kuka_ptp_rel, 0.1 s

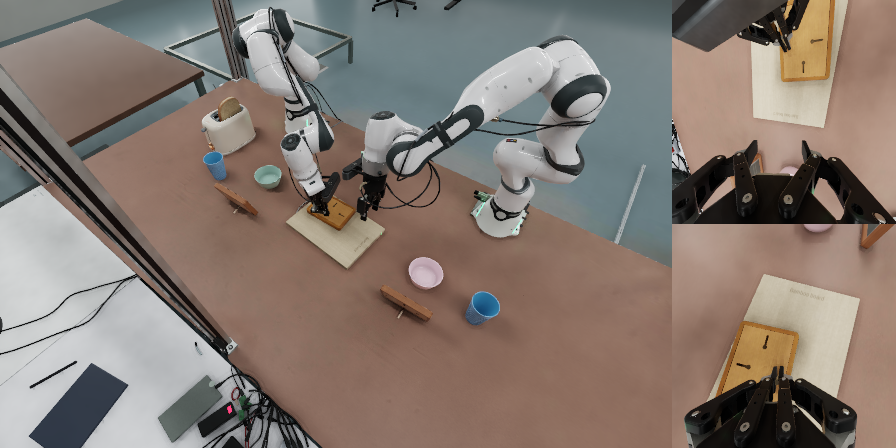R joints 12 35 36 -115 -4 150 -60, 400 -32 64, -12 28 -95, 96 28 -4, 7. L joints 12 8 -62 -131 30 134 20, 386 154 178, 21 9 -97, -98 1 -21, 74. Camera 1017 493 1056, -48 -37 -80, -60 80 -1

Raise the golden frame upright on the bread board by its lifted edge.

R: GRIP(0.0)
L: PTP_REL {A1 -0.19, A2 -0.02, A3 0.18, A4 -0.05, A5 -0.05, A6 0.06, A7 0.01}
L: GRIP(73.7)
